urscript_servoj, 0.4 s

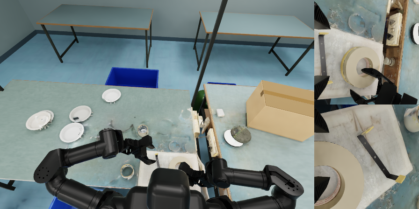R joints 48 -105 -42 -160 -100 40 -20, 227 -91 41, 24 52 -82, 91 -42 0, 74. L joints 55 108 80 -142 98 51 -16, 304 64 168, 11 -66 -74, -98 -17 1, 79. Camera -65 49 1087, 65 2 -76, 6 -100 3
servoj([0.8310, -1.8401, -0.7367, -2.7933, -1.7534, 0.6972, -0.3505]) # right
rq_move(54) # right
servoj([0.9660, 1.8918, 1.3880, -2.4735, 1.7034, 0.8958, -0.2822]) # left
rq_move(41) # left

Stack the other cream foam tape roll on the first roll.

servoj([0.5630, -1.5795, -0.8648, -2.8066, -1.9516, 1.0173, -0.1818]) # right
rq_move(37) # right
rq_move(39) # left
